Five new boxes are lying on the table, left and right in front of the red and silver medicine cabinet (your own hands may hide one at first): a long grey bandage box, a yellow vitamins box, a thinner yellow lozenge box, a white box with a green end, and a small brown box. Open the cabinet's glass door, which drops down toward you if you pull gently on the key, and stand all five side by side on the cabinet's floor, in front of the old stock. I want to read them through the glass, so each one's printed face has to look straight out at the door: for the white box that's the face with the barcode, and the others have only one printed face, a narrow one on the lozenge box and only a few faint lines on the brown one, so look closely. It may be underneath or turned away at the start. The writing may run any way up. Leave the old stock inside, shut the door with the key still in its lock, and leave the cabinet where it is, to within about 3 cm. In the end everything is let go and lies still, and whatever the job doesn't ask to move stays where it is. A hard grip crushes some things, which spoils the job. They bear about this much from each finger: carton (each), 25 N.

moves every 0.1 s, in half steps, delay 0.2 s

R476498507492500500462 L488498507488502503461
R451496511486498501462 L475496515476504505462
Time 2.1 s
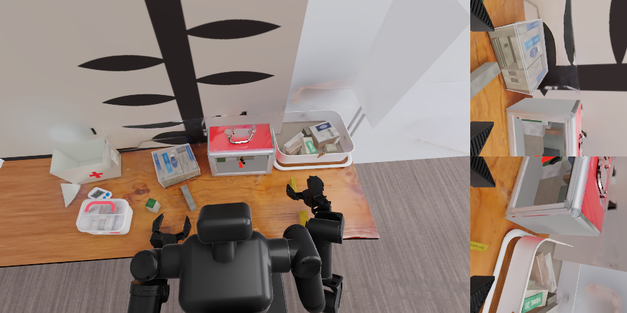C560 R563791385471556578593497536108e567781260 L421796349508527596600502491108e417745210

R412482525486492501467 L459480526464506508466e395482518
R439486521492494502482 L471482518476504507480e401482519
R467480514496496500500e538490536 L495478512498506508494
R453490511494496502500e589462549 L475496513478504507500
R465490510482504497500e619442595 L475498513476504505500e440514531
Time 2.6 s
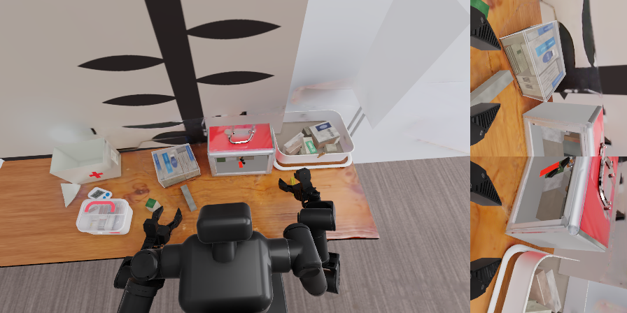C560 R551791388469563571592503538071e572783277 L415795352509546588599503488070e402743213

R425482518476502499500e625426633 L458472532469508512500e395554580
R387470524474502501500e633402663 L442488533449510513500
R354460526484502503500e594424653 L421486548443512523500e301542730
R340466523492504504500e545454639 L407496553435516524500e283446763
R341480521506506504500e489496592 L397520552424518526500e299364779
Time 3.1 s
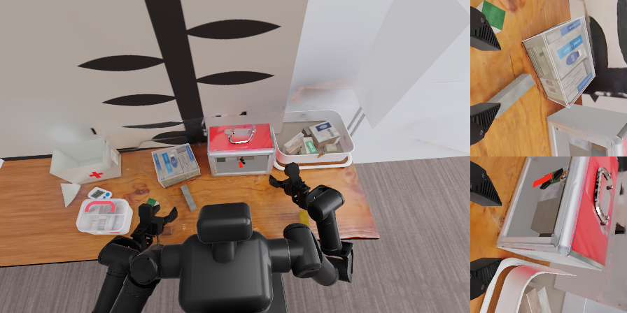C560 R541791392468565569591503540071e583779285 L410798354512568573599499485070e386751225

R341492519522502505500e450526537 L385534558418518528500e342308790
R369498507524492505500 L387546560422514526500e411294776
R416494503522494505500 L399560551429508522500e480312751
R456498500510496503500 L432558538445506515500e523374696
R478506491 L437544521463502514500
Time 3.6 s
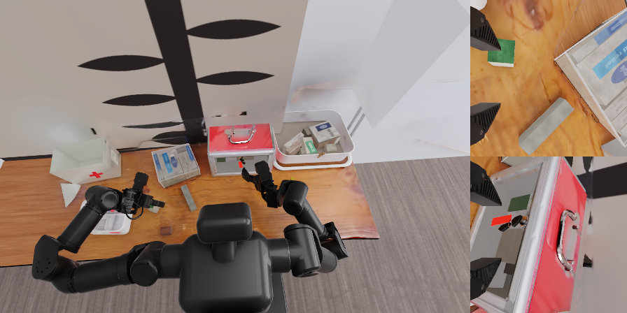C560 R508785401467552579592500539071e580779299 L391807365506597522596501471070e352726280

R496502498 L470526506482500507500
L488510499494498504500
L498502496
hold
hold
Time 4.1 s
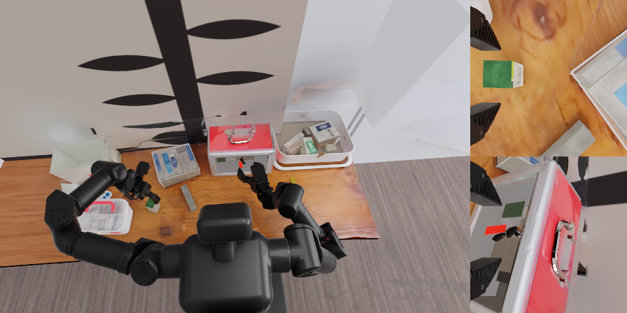C560 R504785400465550579592500540071e579780298 L383814369500600500595500469070e356710307

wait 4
R493506510510514503474 L496514498500502500500
R487512517520526505474 L492526494500504500500
R467534512524534507480 L494544492498504500491
R465542520528540508492 L498554492498502498491
R461546522520528507500 L498548494498502500492
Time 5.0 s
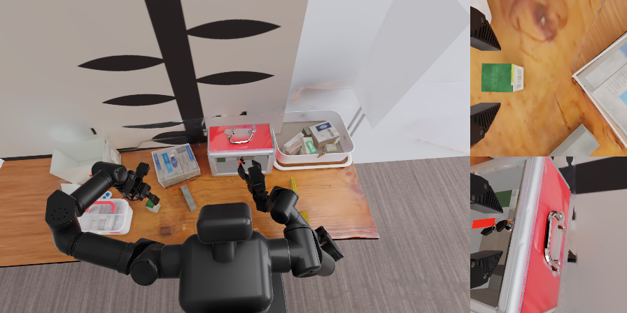C560 R505784405477539589597498526049e575782294 L381818369499600500595501468069e356711307

R470540528510518505500 L500538496
R490522534506510502500 L502522498500500500476
R492512530 L500512498500500500477
R499506520500500498472 L500506500500500500482
R501500512500500500472 L500502500500500500493
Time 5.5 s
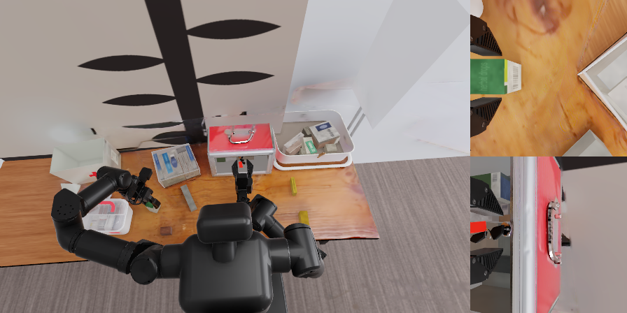C560 R499792412494525597600500506045e562787292 L381827368499600500595501467051e357713309

R502500506500500500479 L500502500500500500495
R502502502500500500492 L500502500500500500495
R500502502500500500495 L500502500500500500495
R500502502500500500495 L500502500500500500505
R500502496498500500495
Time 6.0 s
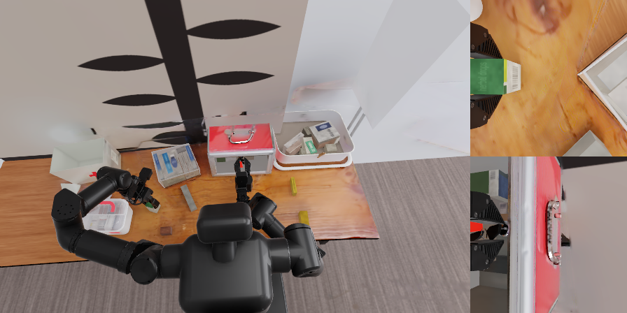C560 R499792414494525597600500506022e562787293 L381827368499600500595501467043e357713309

R501502490498500500505
R501504478496500500500
R502508466
R502512454496500500500
R503518446494500500500
R503522442492500500500
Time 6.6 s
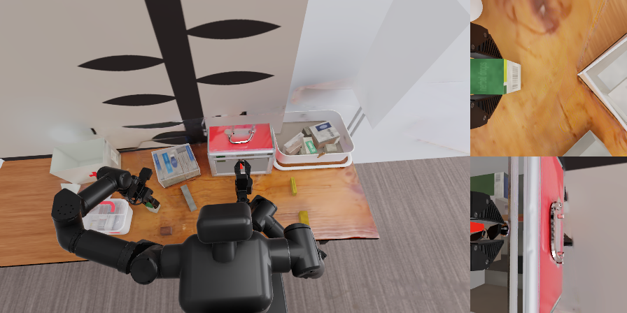C560 R499792409494527596600500506022e563787290 L381827368499600500595501467043e357713309

R503526442492500500500
R503528444492498500523
R503528444492496500522
R503524448492492500518
R501520452492490500507
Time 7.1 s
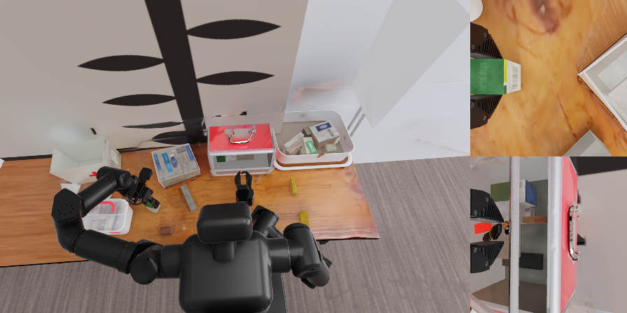C560 R500797396494532595600500506032e568786281 L381827368499600500595501467043e357713309

R505520452490486497500
R505524450490482497500
R511532449488478497500 L500486500
R515540447486474497500 L500470500
R519544449486472495500 L512452505506504498500
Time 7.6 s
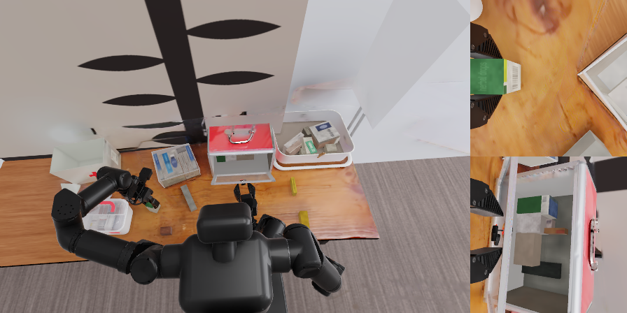C560 R500803383482540590598500519043e578780275 L381827368499600499595501467043e357713308

R521548451486474493500 L525442511512508497500
R522552455484476491500e555452491 L553446517526518493500
R522556459484476491500e546456497 L575452524538524492500
R524558467486480491500 L605460522549532489500
R524562471486482491500 L617464526555538489500
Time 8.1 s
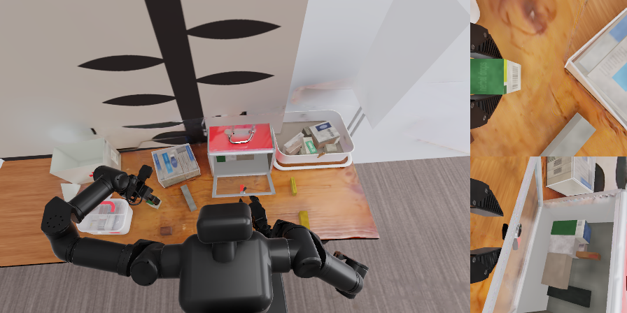C560 R503816370463552577590500543043e595768273 L387816370501599512592503460043e354714300

R521562475486484491500 L627466519555540487500
R521556483486488491500 L625468519555538487500
R517546485490492491500 L626474511551538485500
R513534489494494494500 L626476509551538487500
R509522482496496496500 L622478509551538487500
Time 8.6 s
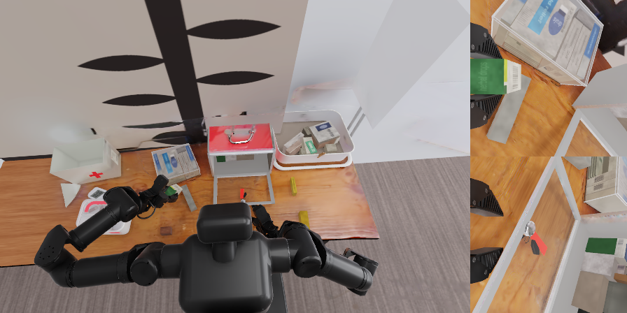C560 R507831362457564563583501556043e601762275 L414806379520581555576523439043e351726282

R507514476 L620480507549538489500
R506498470 L612484508549538491500
R508488468 L612484512551538491500
R512464473e521466485 L607488514551538491500
R519448479e529454492 L610490512551538491500
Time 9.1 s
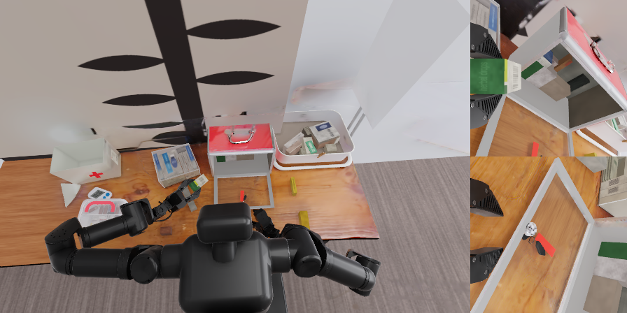C560 R508834356457567561582500557043e603758275 L445797384550543576557549434043e353725293

R524420501496502504500 L605486518549534491500
R529402518492504508500 L603482518547534491500
R516402541487512515522 L581484516538528492500
R500420546477520523522e503498518 L561488515530520496500
R485432557470526532517e483540519 L530494510516508499500
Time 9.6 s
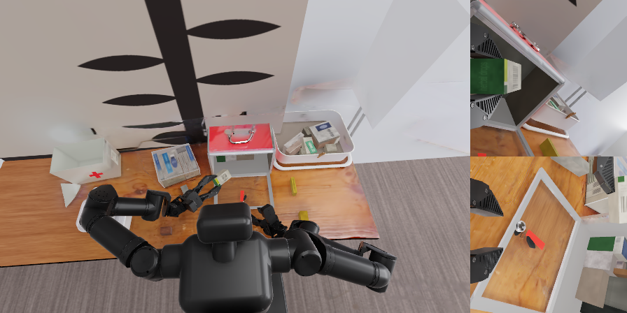C560 R513818355455568558584509554046e610747277 L472791388575504566543573446043e367728326

R474434571468532538507 L512496505
R474442573464534538500
R472442573464532538500
R470444568464532540500
R470446566462534540500
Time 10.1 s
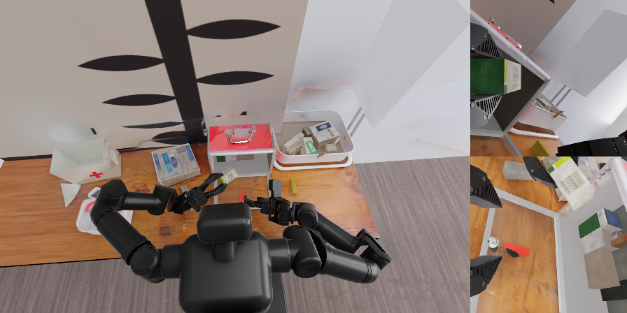C560 R508804365448571547586545526065e608754284 L478791389579497561540577451043e373731332

R469448562460534540500
R467446562462532540500
R467448558462530540500
R469450554464530538500
R476460545472524531500
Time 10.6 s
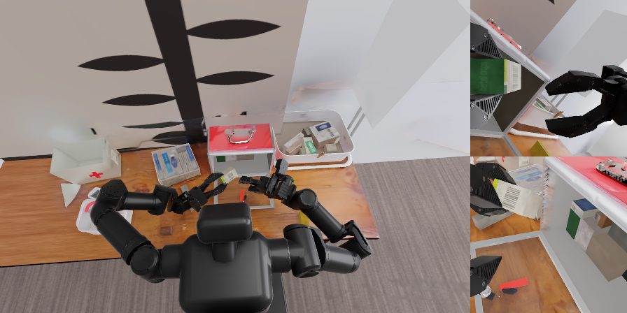C560 R499790381435566538561575476065e597766297 L478790389579497561541577451043e373731332

R480470533479518523500
R491484518487508511500
R496492506
hold
hold
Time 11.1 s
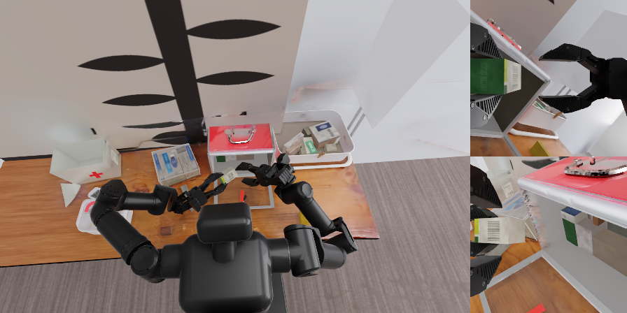C560 R494783389428559537540578452065e588773302 L478790389579497561541577451043e373731332

hold
R492506504500500500494
R485512509502500500494
R475518515
R471522516
R469522516
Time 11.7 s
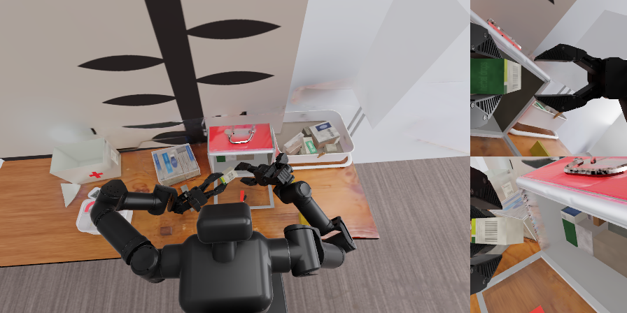C560 R493784390428559537540578452062e587774303 L478790389579497561541577451043e373731332

R469522516
R475518513
R482512507
R490506505500500502478
R494504504500500502478
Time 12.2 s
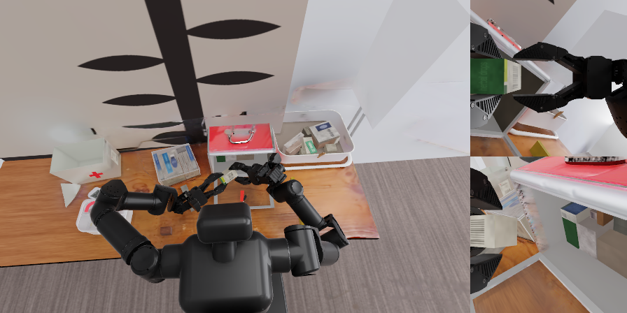C560 R486790393428559537540578453061e582776307 L478790389579497561541577451043e373731332

R496502502500500500483
R496500502500500500493
R498500500500500500495 L498500498500502500519
R498500500500500500495 L498500498500502500519
R498500500500500500495 L484502491500500500515
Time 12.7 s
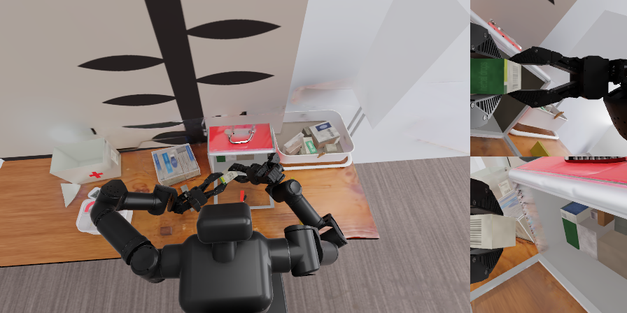C560 R485790394428559537540579453044e581776307 L478790389579497561541577452044e373731331

R498500500500500500505 L473504483500500500506
R510506505509500490500 L456508470496498506500
R522512509517498481500 L446510461491496510500
R534520510526496469500 L438518453481492521500
R541526514532498462500 L437526450474488533500
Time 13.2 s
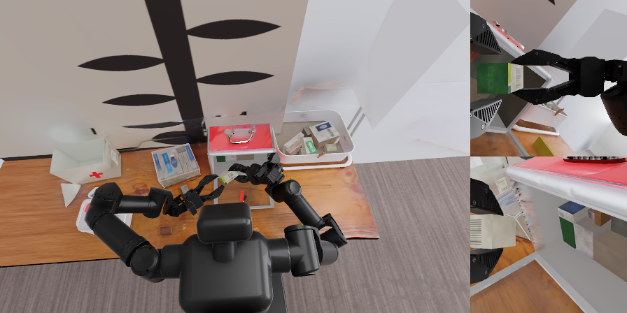C560 R486792395431561539543578455044e582776307 L472791385579500562539578450060e368729325

R545528514536496456500 L437524448468486540500
R545532510539496452500 L437526448464484544500
R547534511539496452500 L439520451466482544500
R544536508537494454500 L442518453466482542500
R547536511537496452500 L446514455466484542500
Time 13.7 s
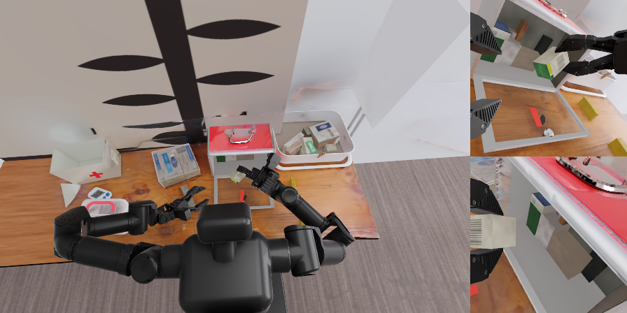C560 R498798400453567557569568477044e587773307 L455801373566540564520573434060e354721301

R548538509537496452500e506504472 L446514457466482542500e498474530
R544538506537496454500e504506468 L444520453467486546500
R548540509537496454500 L445528449465490550500
R546542508533496454500 L440528455465490550500e555412669
R546542508530498456500 L436528456465488552500e575442662
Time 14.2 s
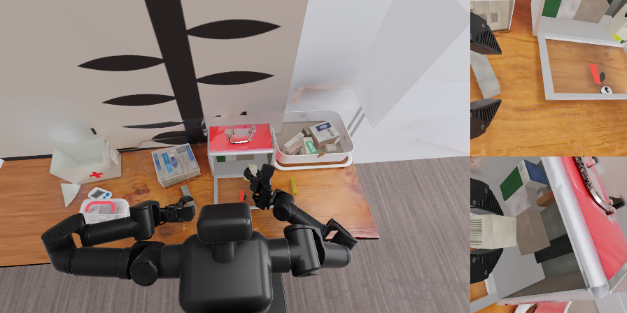C560 R512806406481554582595532500044e590772301 L436811359525584548505548412060e354720295

R534532506526498465500 L430530458463486554500e594464655
R526530501517498475500 L434532456461486554500e608480644
R514516501509500486500 L438532461463486552500e615486624
R504510498e494506492 L442532467467486546500
L449528473474486537500
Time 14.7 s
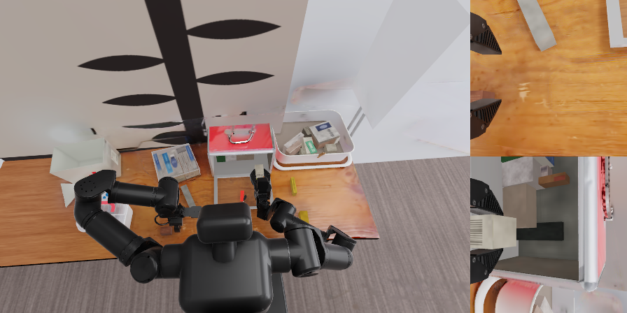C560 R521812409494537593600502506044e590772298 L421819346484597520502520402060e370707329

L461522478481490527500e577490548
R502498502 L478512491491494514500e549484527
L488502501498498506500
L496502504
hold
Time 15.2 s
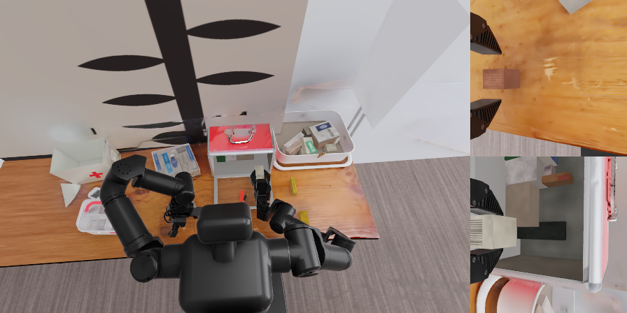C560 R522814408495537593600500506044e590773297 L410824339456590497507500400060e391706346

hold
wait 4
R499502516 L494512496
R500504532 L488524491
R501506554 L479538489500498500490e502510502
R500506566 L474546493500498500490e504512504
